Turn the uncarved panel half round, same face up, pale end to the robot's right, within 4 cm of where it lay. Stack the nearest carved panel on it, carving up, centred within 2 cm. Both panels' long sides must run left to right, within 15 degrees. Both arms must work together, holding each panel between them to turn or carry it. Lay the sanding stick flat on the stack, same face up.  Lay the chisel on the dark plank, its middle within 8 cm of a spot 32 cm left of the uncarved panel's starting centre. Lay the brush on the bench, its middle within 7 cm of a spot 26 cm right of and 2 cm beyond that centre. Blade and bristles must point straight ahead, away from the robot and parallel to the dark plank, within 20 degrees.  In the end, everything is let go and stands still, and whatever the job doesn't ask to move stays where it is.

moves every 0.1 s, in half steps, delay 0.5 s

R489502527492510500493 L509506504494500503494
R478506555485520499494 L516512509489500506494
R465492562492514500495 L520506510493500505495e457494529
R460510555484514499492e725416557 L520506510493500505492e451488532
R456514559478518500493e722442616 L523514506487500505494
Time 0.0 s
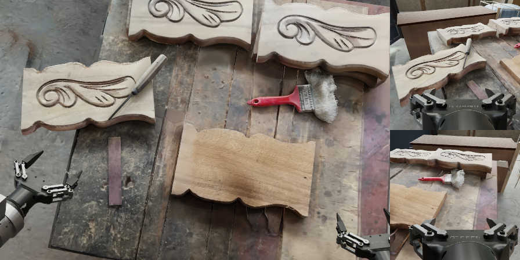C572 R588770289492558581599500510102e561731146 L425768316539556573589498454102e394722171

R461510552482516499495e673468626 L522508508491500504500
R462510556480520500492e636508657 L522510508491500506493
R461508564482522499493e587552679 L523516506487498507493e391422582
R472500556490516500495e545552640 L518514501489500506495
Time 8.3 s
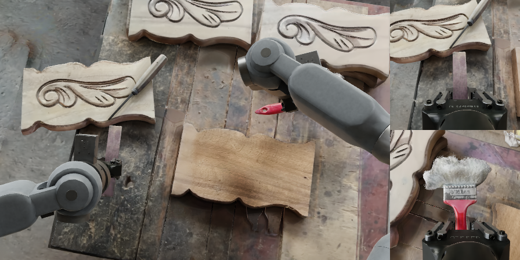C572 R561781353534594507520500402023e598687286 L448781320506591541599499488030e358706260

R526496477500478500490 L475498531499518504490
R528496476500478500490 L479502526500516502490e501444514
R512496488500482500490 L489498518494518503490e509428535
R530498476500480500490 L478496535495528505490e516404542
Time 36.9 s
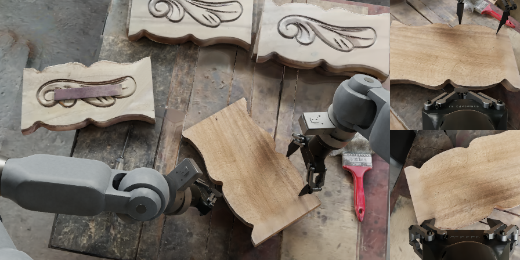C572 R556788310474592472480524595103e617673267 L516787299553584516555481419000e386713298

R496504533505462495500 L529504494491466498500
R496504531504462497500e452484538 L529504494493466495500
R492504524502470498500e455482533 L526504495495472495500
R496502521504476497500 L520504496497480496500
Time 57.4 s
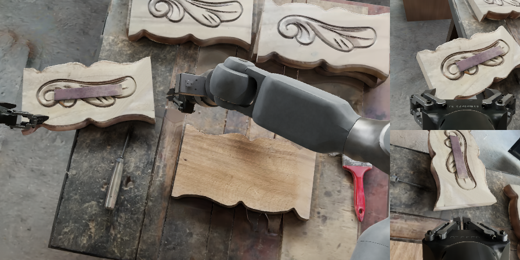C572 R479783361451583527509474596002e586689293 L401780349540583539589476461101e351672244

R495506505 L493514503
R495504505 L494514503
R495504505502502500500e489492506 L493512503
R494504503e489490506 L493510503
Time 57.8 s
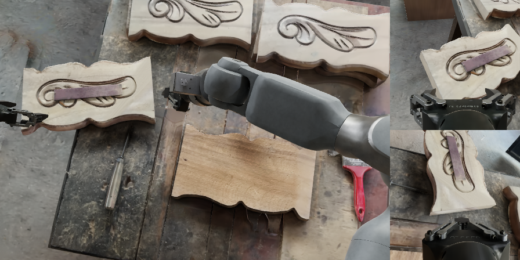C572 R477785362451583528510473596000e583688295 L399784352539583539589476461101e351674247

R498504500 L494506501
L498504498
hold
hold
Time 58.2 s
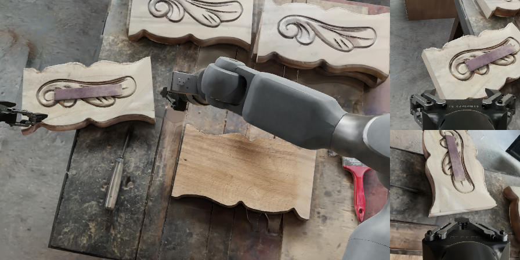C572 R476786364451582529511473596000e582689296 L398787353539583539589476462101e351676249

hold
hold
hold
hold
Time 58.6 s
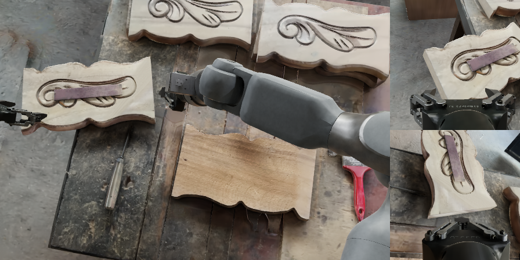C572 R475786364451582529511473596000e580688296 L397787353539583539589476462101e351676249

R500512502 L500508500499504496500
R499524504 L502514500498506492500
R498530500 L498520500
R498528498 L498524500
R494522499 L504520499
R492520500 L506516501
R487512498 L509508502
R487508498 L513506502
R480500494498498502500 L526500499502500498500
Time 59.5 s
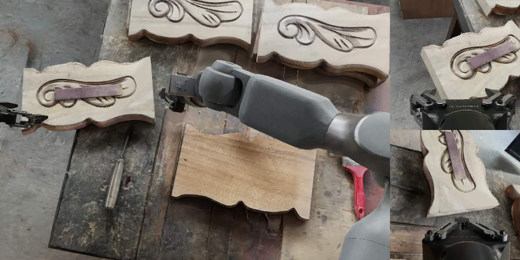C572 R475790364451582529511473596000e579690297 L398790353543582537587473459101e352678251

R475496488499496504500 L538494499501502494500
R471492485499496506500 L542494498500504492500
R464490480498494509500 L555490498500506490500
R457486476498492509500 L564488496500506488500
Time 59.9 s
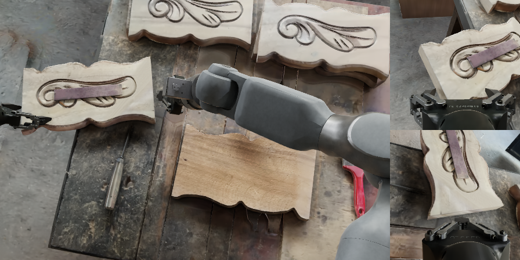C572 R473793364451582529511473596000e577692297 L399793353543582537587473459101e352679252

R448484471498492511500 L577486496499506486500
R450476475498492511500e498512498 L577480499502506489500
R453468478500492510500 L578476501505506493500
R459462479500492510500 L584466500504506489500
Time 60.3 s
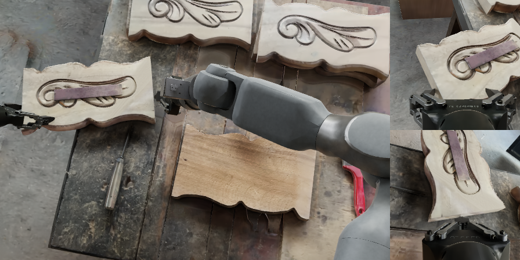C572 R472793364451582529511473596000e576693297 L401793354543582538587473460102e352680253

R463456479500492510500 L588456502503508485500
R461450477500490510500 L582450505504508487500
R459450475500490510500 L578448505504508487500
R452458474500490510500 L574458504504508487500
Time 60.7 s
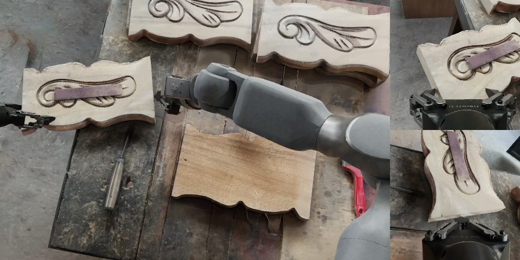C572 R472793364450582528511474596000e577693297 L401794354541583539589475461102e352680252

R446466474500492510500 L568468503504508487500
R444472474500492510500 L565472502504508487500
R444472474498490513500 L566472504504508487500
R444472474498490513500 L566472504504508487500
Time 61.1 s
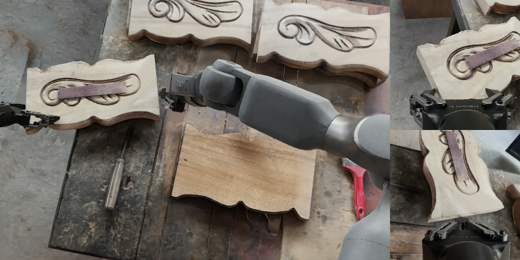C572 R475790365451582529511473596000e579692296 L404791353540583539589475461102e352679252

R445470476500492512500 L566472504504508487500
R443470476500492512500 L566472504504506487500
R444472474500490512500 L565474502504508487500
R442472474498490511500 L565474502503508485500
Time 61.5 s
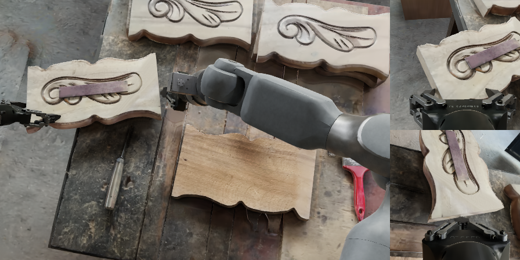C572 R476789365451582529511473596000e580691296 L405790354540583539589475461102e352679251

R453460468498492511500 L573464496503508485500
R461450465500492512500 L582454492503510485500
R481442453500494512500 L601446483502512487500
R494440446500496510500 L612444477502512487500
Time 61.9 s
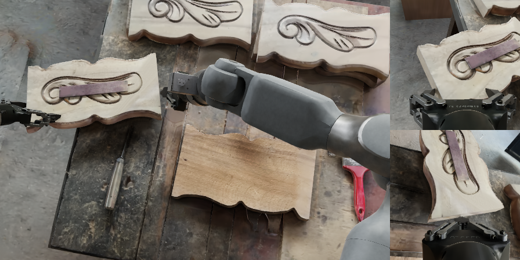C572 R476789365451582529511473596000e581691296 L405790354540583539589476462102e352678251

R501442441500496510500 L619446471504512487500
R501446441500496510500 L618452469504514487500
R504452438500496510500 L620458467502514487500
R504454438502496512500 L620460465502514487500
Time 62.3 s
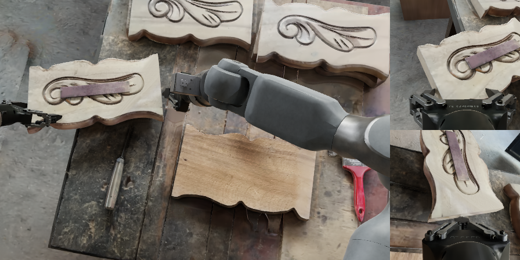C572 R478786363451582529512474596000e584689294 L407787353540583538589475461102e352678250

R506460438500496512500 L619464463502514487500
R508464435500494510500e542470465 L619464461502514487500
R510466437499492506500e536464467 L619466461502514487500
R511468439497492507500 L619468461502514487500
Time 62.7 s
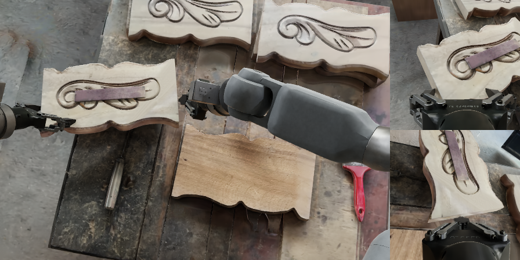C572 R489781356453582531516473595000e595685288 L418783348541583537587475458102e351676249

R511470441495490507500 L618470459502514487500
R513472440493486505500 L618470457502514487500
R513472442493486503500 L616470457500514488500
R516474446494486503500 L616470457500514488500
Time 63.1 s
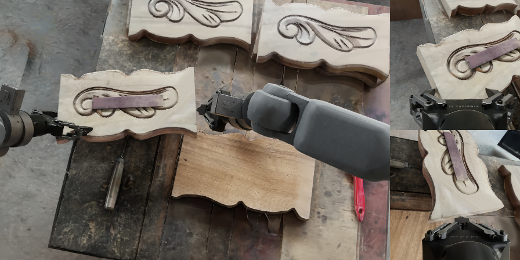C572 R501778349453582533519473594000e606682280 L429781343542583536586475455102e351677249

R516474446494486503500 L614472456502514487500
R516476446493488505500e520470466 L613474454502514487500
R517476448495488505500 L613476452500514488500
R518478448494488503500 L612476448498514488500
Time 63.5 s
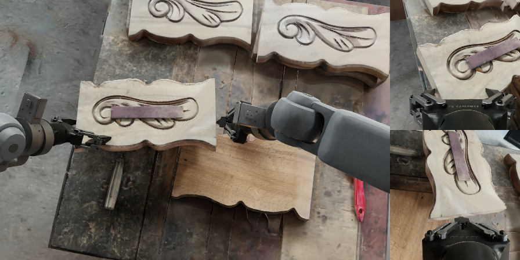C572 R512777340455585528517478596000e613677272 L441780337544583534584475452102e352679251

R518480448493486503500 L610476444498514488500
R519480450493488503500 L608476445498512488500
R520480453494488503500 L608478445498512488500e516554530
R522480453494488503500 L606478445500514488500e518558531
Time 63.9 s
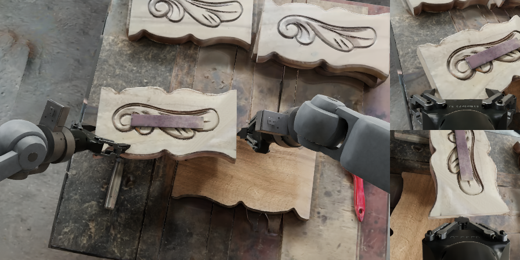C572 R524777332458588521513483598000e618672264 L453780332545583533582476449102e353683256

R522480453493488503500 L604476446500514488500
R522480455493490503500 L604476446498512490500
R524482457494490503500e518506458 L603476444498512490500
R524484457494490503500e518510456 L603476444498514488500
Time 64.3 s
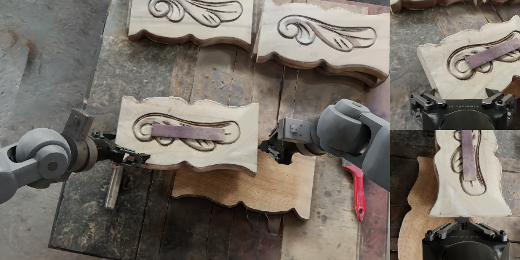C572 R536777324461591514509489599000e622668256 L465780326546583530581475446102e355689261

R523486459494490503500 L601478442498512488500
R523486461494490503500 L599478442498512490500
R527488460493490503500 L601476440498512488500e545538553
R527488462493490503500 L601476442498512488500e547534556
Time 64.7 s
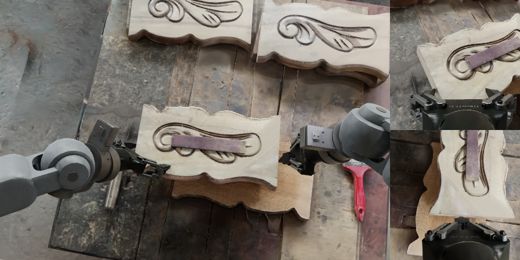C572 R548777316464593507506495600000e626667248 L477781321547584529579476443102e359699267

R517490472497494505500 L589476446498510488500
R506490478502496508500e511520461 L578478450498508488500
R488496488504496509500e508520476 L559484458498508488500
R473504495502496508500 L546492465496508491500e514500518
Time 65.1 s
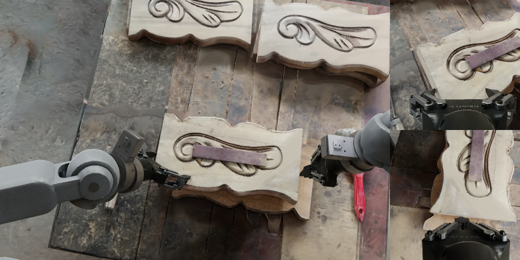C572 R560777307467594500502501600000e629668240 L489782315547584528577476441102e365709274

R469506500501494506500 L532496474496508491500e507490515
R475508499501494506500 L527496481498506490500
R481506497503496504500 L519496484498504492500
R489506496 L514494489499504494500
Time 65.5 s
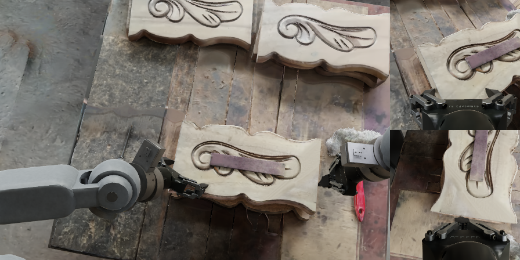C572 R569779302468595497501504600000e631669234 L498783311548583527576476440102e371714281

R491504496500496502500 L507496495
R489502496 L507496495500502498500e500484510
R496498499500498500500 L504494497e498480513
R500500498 L500494498
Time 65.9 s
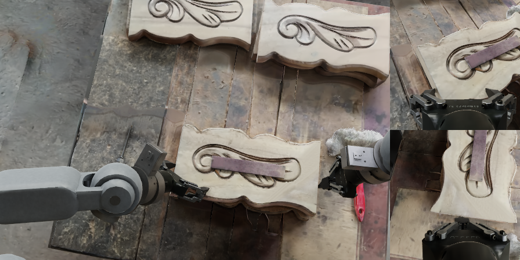C572 R570782302468595497501503600000e631671234 L498786310548583527576476439102e372713282

R502500498 L496494501
R506500497 L490496502
R509500496500500498500 L487498507
R512500498 L489498506
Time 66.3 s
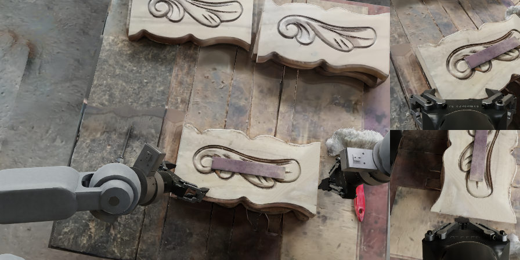C572 R570783302469595497501503600000e631671234 L498786309549583526575475439102e371711283

R506500499 L495496505e494482503
L499496504e499484506
Re503510495
Re503510495
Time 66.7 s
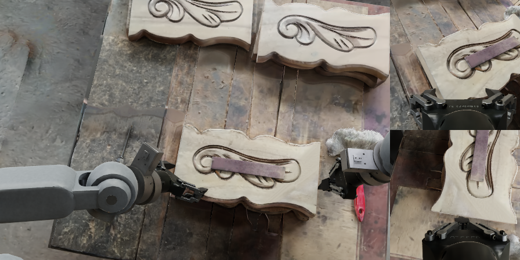C572 R570783302468595497500503600000e631671234 L497786309550583526574474438102e370709283

hold
hold
hold
R510486500500502500514 L489474504
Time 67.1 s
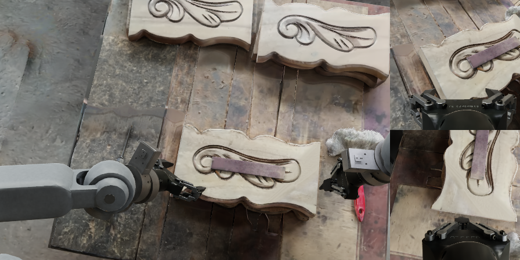C572 R571783302469595497500503600000e631671233 L496786310550583526574475438102e369707283

R518472501500500500507 L477450506
R530456508500500500520 L460432516
R537446513502500500515 L445432519
R540448517502502500540 L437446524
R535458514502502500538 L443462521
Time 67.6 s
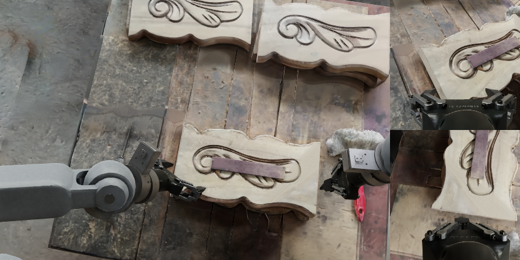C572 R572783301469595497500503600001e631672232 L496785310550583525574474438102e369706282

R531468512502500500528 L450472518
R520480508502500500511 L472482512
R516484509502500500540 L476488513
R516484507500500500540 L476490511
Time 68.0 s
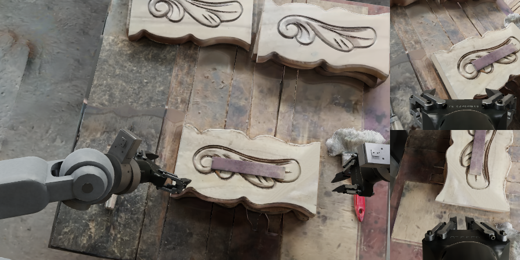C572 R577774302469595496500504600022e632671228 L487773313550583525574474438102e362696275

R518484509500500500537 L470492514
R514488508502500500518 L478494510
R509490506502500500507 L481494510
R509490504 L485494509
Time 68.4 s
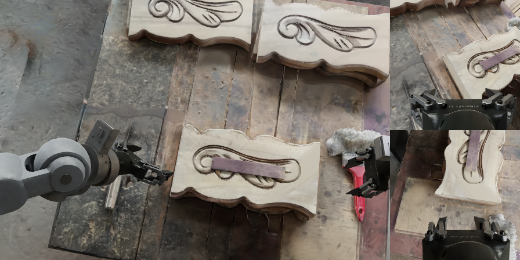C572 R582769303470595497500504600059e632670225 L478768315550583525574474438102e356689266

R509492504 L485496509
R509492504 L487496509
R507492503 L487496509
R507492505 L487496509
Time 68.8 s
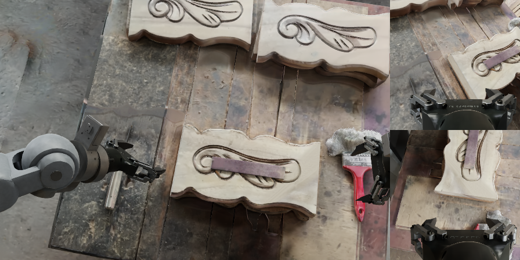C572 R585766304470595497500503600100e632670225 L474767317550583525574474438102e355686262

R505496503 L491496508
R505498503 L495498505
Re498490502
Re498490502
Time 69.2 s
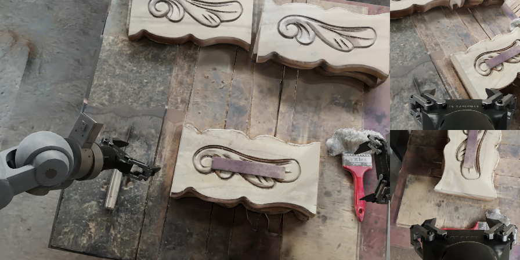C572 R586765304470595497500503600100e632670224 L471766317550583525574474438102e354685260

hold
hold
hold
hold
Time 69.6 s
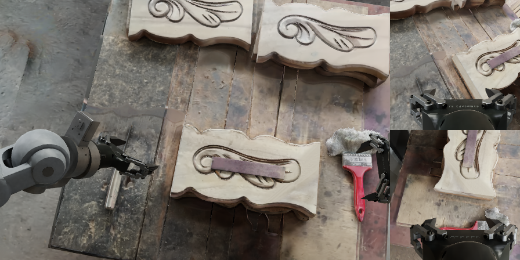C572 R587764305470595497500503600100e632669224 L470766318550583526574474438102e353684258

hold
hold
hold
hold
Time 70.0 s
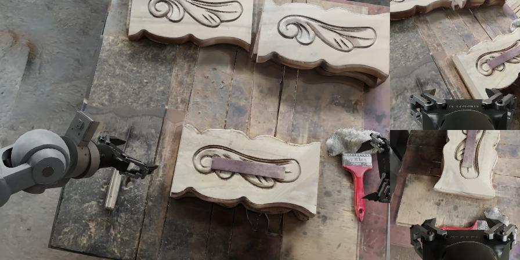C572 R587764305470595497500503600100e632668224 L470766318550583526574474438102e353684258

hold
hold
hold
hold
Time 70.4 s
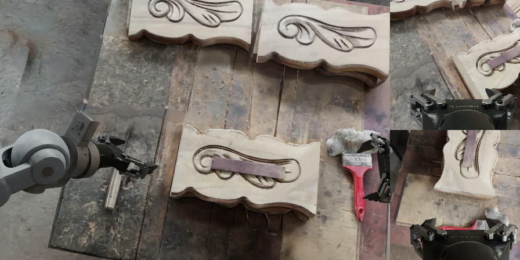C572 R587764305470595497500503600100e632668224 L470766318550583526574474438102e353684258

hold
hold
hold
hold
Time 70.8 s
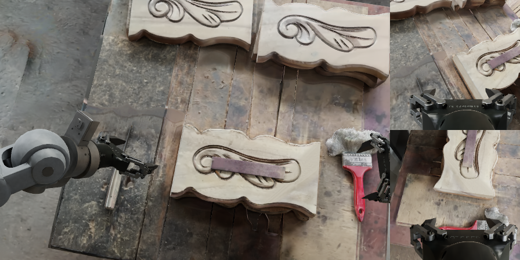C572 R587764305470595497500503600100e632668224 L470766318550583526574474438102e353684258

done
